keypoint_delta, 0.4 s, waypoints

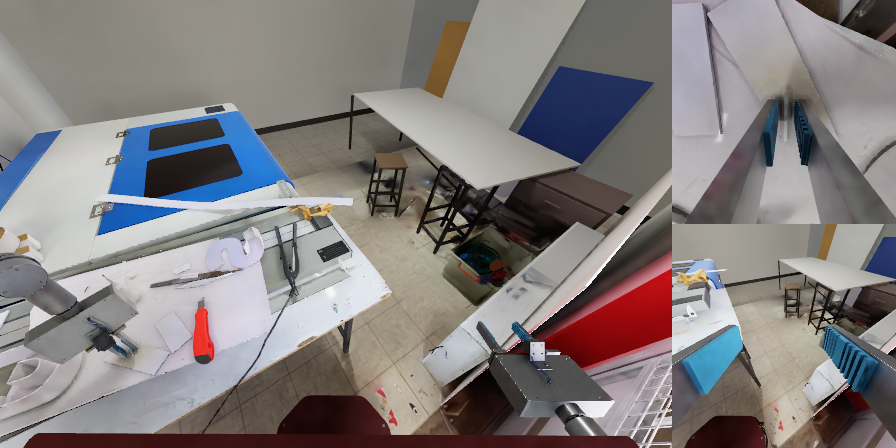R 384 543 206, -1 38 93, 100 1 0, 74. L -520 628 189, 16 98 -14, -65 0 -76, 15. Base. Camera 648, 0 70 71, 100 -1 0

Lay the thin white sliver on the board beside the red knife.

R500500500 L500500500509500510491500490 B500500500
